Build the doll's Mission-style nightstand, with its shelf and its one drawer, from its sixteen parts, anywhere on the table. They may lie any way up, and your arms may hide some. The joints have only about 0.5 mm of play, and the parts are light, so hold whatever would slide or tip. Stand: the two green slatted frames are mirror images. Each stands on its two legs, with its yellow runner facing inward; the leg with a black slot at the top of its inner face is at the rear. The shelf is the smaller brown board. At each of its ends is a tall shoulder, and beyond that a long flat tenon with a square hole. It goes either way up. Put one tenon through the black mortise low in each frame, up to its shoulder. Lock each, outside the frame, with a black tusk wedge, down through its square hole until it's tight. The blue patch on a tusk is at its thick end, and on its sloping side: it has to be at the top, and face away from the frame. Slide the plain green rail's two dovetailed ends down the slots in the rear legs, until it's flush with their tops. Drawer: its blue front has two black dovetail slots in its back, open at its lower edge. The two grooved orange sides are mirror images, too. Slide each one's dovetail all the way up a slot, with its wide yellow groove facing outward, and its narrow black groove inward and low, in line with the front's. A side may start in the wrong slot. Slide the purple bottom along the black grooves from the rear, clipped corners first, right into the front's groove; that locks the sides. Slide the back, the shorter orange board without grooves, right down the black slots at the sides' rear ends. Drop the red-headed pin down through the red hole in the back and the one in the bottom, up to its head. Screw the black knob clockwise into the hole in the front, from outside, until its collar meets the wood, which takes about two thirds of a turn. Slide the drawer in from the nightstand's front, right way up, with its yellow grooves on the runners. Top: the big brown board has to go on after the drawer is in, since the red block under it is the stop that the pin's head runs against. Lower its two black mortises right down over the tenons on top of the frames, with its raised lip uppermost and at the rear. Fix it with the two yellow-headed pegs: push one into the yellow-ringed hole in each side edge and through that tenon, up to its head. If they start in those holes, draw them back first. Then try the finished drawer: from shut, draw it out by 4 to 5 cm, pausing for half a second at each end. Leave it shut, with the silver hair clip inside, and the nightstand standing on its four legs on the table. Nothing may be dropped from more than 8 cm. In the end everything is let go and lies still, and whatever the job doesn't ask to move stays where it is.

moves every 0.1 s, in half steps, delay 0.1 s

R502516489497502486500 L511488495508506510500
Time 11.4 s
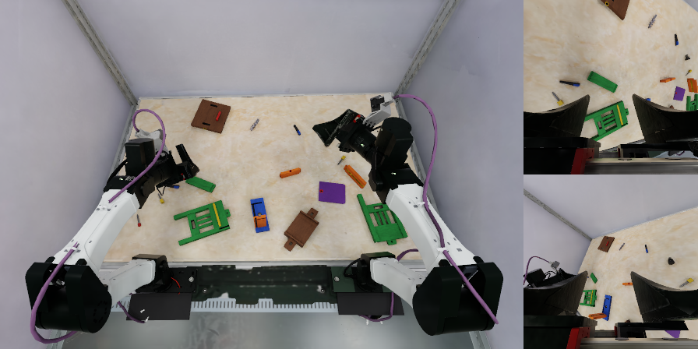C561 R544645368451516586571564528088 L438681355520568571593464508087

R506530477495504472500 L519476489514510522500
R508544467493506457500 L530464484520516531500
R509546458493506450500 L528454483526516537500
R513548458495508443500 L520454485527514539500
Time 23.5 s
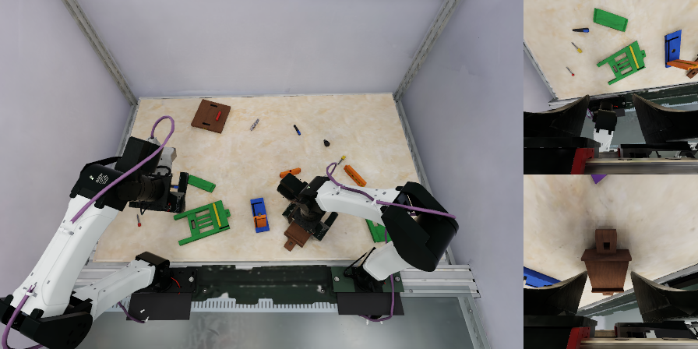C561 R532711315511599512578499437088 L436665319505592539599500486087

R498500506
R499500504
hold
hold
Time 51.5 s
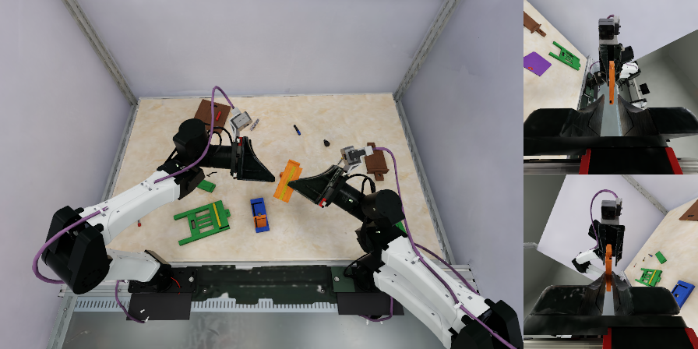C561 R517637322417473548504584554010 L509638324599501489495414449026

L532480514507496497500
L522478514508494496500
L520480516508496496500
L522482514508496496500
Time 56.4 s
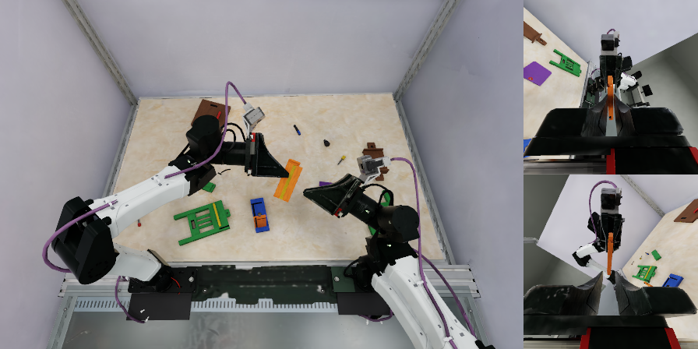C561 R526640316417472548506582557024 L516635326600500491495416446010

R502508501492498502500 L499504497
R501508503492500502500 L500504500
R502506504492500502500 L500504500
R502504504492500502500 L499504497
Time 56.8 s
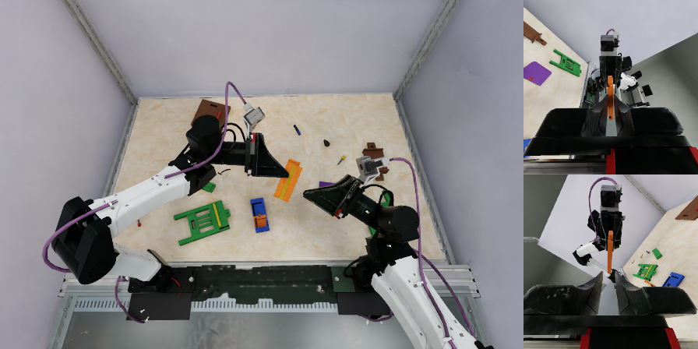C561 R526640316416473547505583556024 L516635326600500491495416446010

L501504498
hold
hold
hold
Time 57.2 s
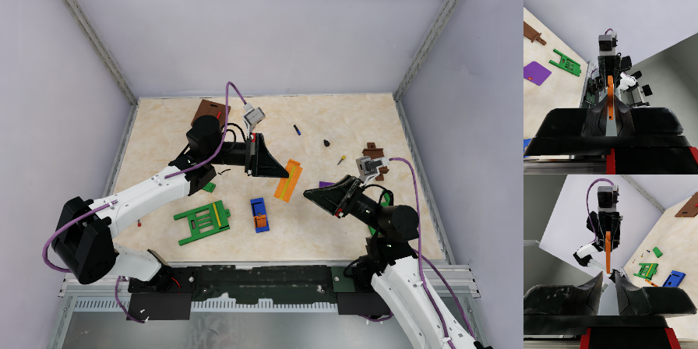C561 R526641316416474548504585553024 L516635326600500491495416446010

hold
hold
R514488486507500500500 L512522511504496508491
R529480471511500502500 L527540521510494517491
R532456452521500504500 L543562526515492527491
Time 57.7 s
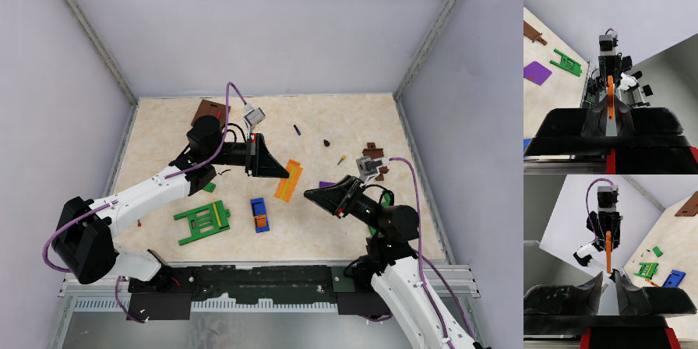C561 R528640316417474549505584554024 L517638326600503491498416445010

R525442437528496505500 L555568530521490533491
R510448442524492504500 L545544526524492526491
R502438446527492506500 L539544521527494528491
R499420444535494509500 L534548521529496529491
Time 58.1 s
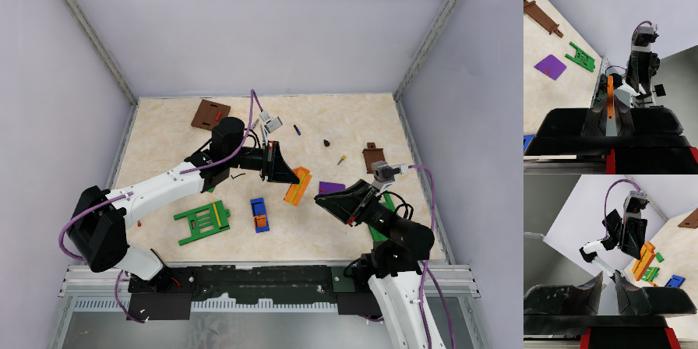C561 R532634309418466546503578563024 L525650328598520495513421440010

R498420448535498509500 L528538519527498525491
R496406445544500510500 L527546513527500528491
R497398447546504514500 L525552512529502529491
R501416467538508511500 L521534512526502522491
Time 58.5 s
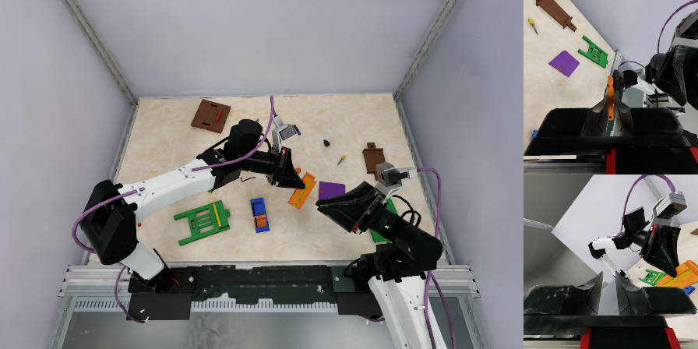C561 R530627302417459537498569572024 L528658329594534497523429433010

R506440484525512509500 L521538509527506525491
R511466505514516507500 L517542507529508529491
R508478510508514506500 L517548504531512533491
R509478508507512504500 L516556498533516537491
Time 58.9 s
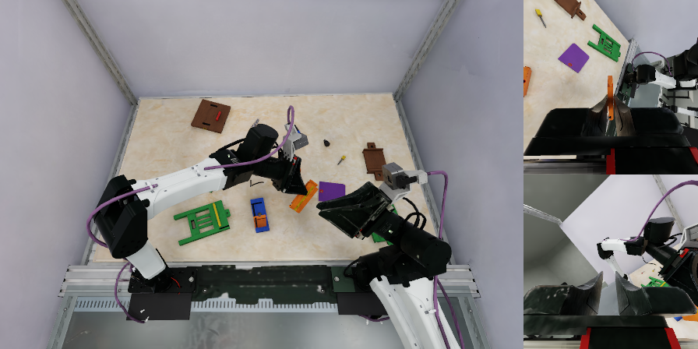C561 R530620298417453531496561579024 L531667328588548498531441425010

R507478504507510504500 L506558494532518538491
R506480502507506504500 L502556497532520538491
R506484499505504503500 L496552495532522536491
R502492497 L493548496532524536491
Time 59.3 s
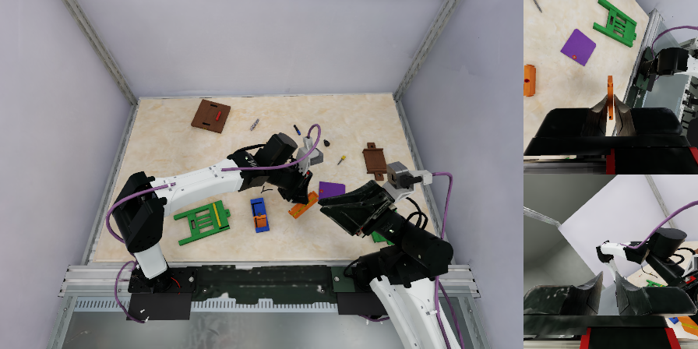C561 R530618299419451534498559581024 L533679326576565497533458415010

R502494497 L492546494529526536491
R501494496 L492544494529528536491
R499496497 L489542495527528535491
R499498494 L483540493527530535491
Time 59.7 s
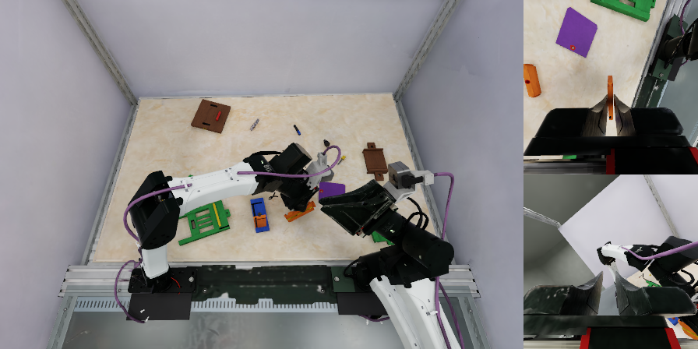C561 R531618299420451534499559581024 L531689323560580497526477406010

L480540494525532534491
L480536494524532533491
L487520498518524524491
L488516499515522520491
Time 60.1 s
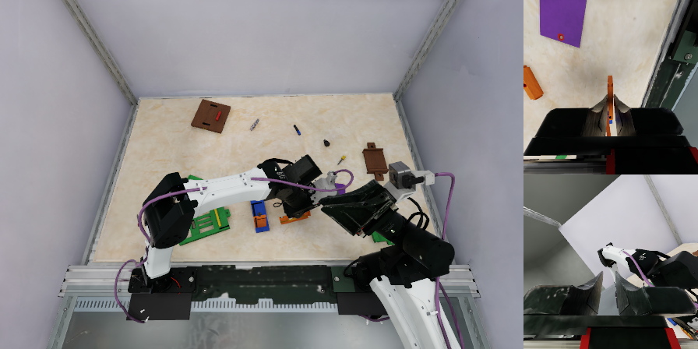C561 R531617299420451534499558581024 L528697321547588498515489402010

L492512502513518516491
L495512504512518515491
L499512502509514511491
L501510503506512509491
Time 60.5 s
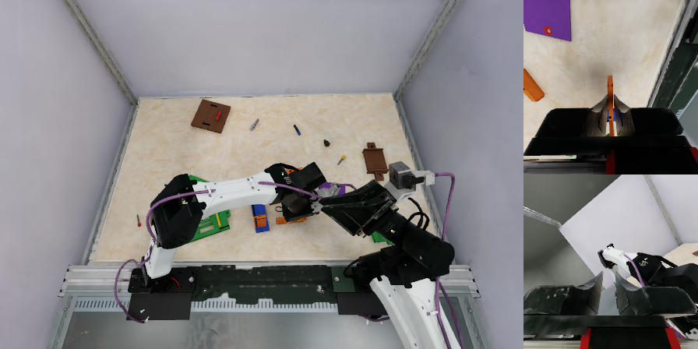C561 R531617299420451534499558581024 L526701320537593499505497400010

L501506503504508505491
L502504504504506505491
L503506502502506504491
L504506501502506504491
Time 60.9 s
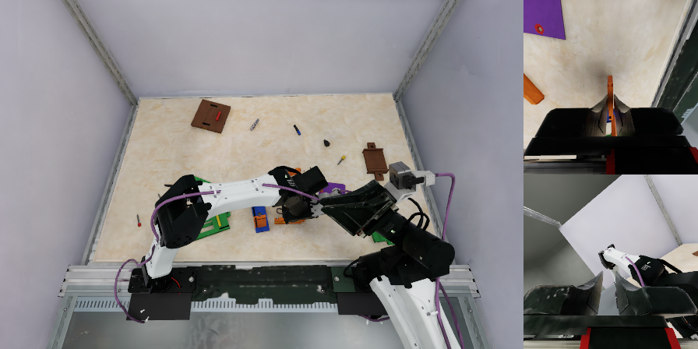C561 R531617299420450534498558581024 L525704320534594500502499400010

L504502501
L506496502
L506492502
L506490502
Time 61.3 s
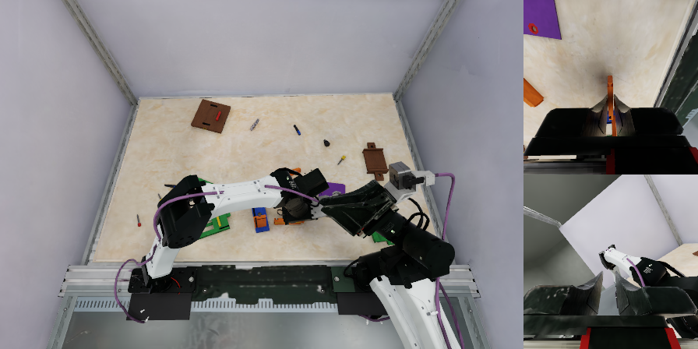C561 R531617299420450534498558581024 L525705320532595500500500400010

L506490502
L507490500
L507490500
L507492500
L503496499
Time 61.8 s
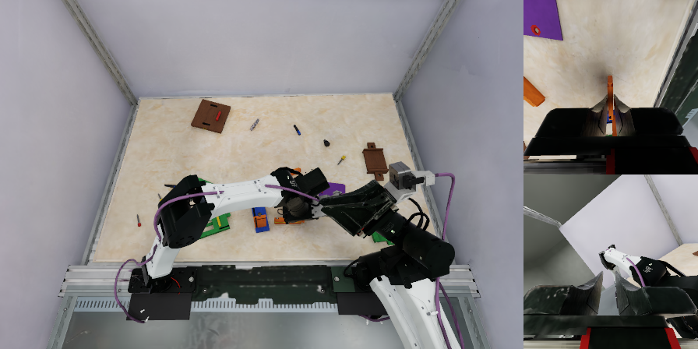C561 R531617299420450534498558581024 L526704320532595500500500400010

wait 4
L500506500
L499510504
L499512504501500498491
L499514504
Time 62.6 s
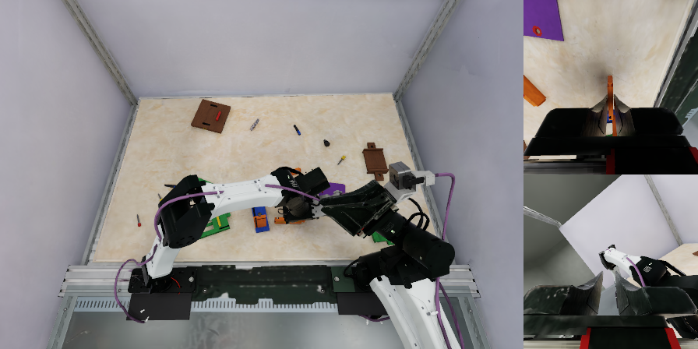C561 R531617299420450534498558581024 L525705320532595500500500400010

L499514504
L499516504
L498520503
L493520503
